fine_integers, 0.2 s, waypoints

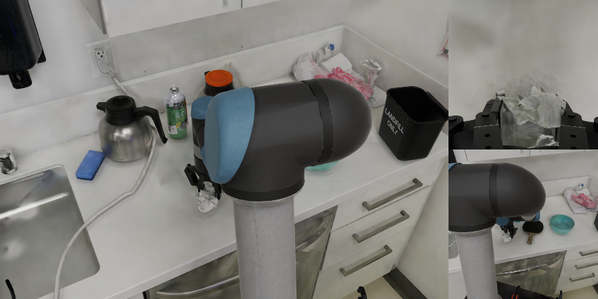R 484 251 46, -1 0 -100, -31 -95 0, 34. Camera -329 219 922, 75 -1 -66, -1 -100 0
48355,25110,4623,31004,-4901,-96,3389

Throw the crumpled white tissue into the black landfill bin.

48350,25191,4916,31024,-4895,-24,0
